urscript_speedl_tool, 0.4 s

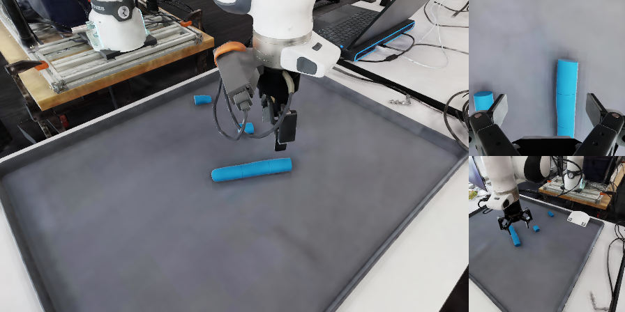R 81 404 455, 4 100 0, 19 0 -98, 87. Camera 478, 1 71 70, 100 -1 0

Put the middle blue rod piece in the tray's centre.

speedl(in_tool([0.009, 0.029, 0.053, 0.00, -0.01, 0.01]), a=5)
rq_move(0)
